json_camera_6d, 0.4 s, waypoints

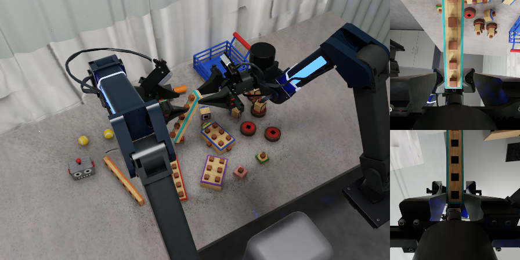R 13 -84 991, -92 33 -21, 39 68 -63, 31. L -40 -68 980, 83 4 55, -38 -68 63, 57. Camera 1037, -1 -59 -81
{"right": {"position": [0.013, -0.084, 0.991], "rotation": [0.062, 0.660, 0.749, 0.387, 0.676, -0.628], "gripper": 0.031}, "left": {"position": [-0.040, -0.068, 0.980], "rotation": [-0.404, 0.733, 0.548, -0.382, -0.679, 0.627], "gripper": 0.057}}

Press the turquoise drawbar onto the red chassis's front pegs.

{"right": {"position": [0.012, -0.081, 0.993], "rotation": [0.067, 0.666, 0.743, 0.384, 0.669, -0.636], "gripper": 0.000}, "left": {"position": [-0.039, -0.069, 0.979], "rotation": [-0.392, 0.737, 0.551, -0.384, -0.675, 0.630], "gripper": 0.057}}
